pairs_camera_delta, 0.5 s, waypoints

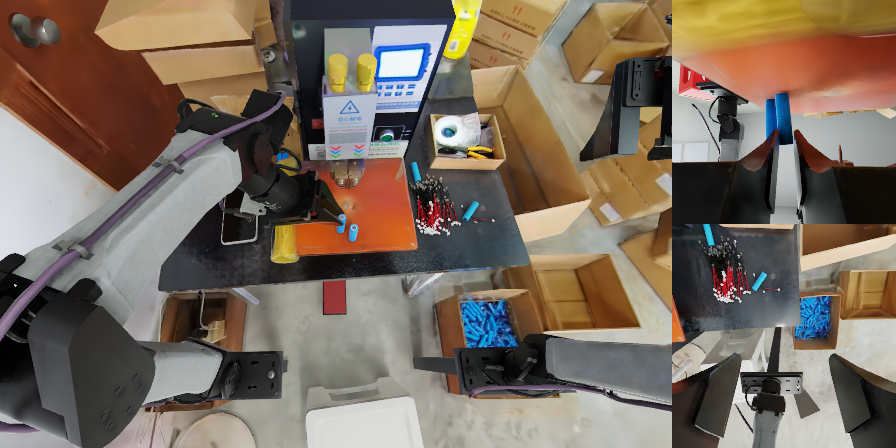R 378 -97 404, -1 -8 100, 100 -1 1, 87. L -3 -11 530, 50 38 78, 14 -92 36, 14. Camera 642, 1 -40 -92

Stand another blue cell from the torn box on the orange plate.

R: position x=+0 y=+0 z=+0 | L: position x=-4 y=+12 z=-6 rotation rx=-2.5 ry=-0.8 rz=-0.9 grip=-14
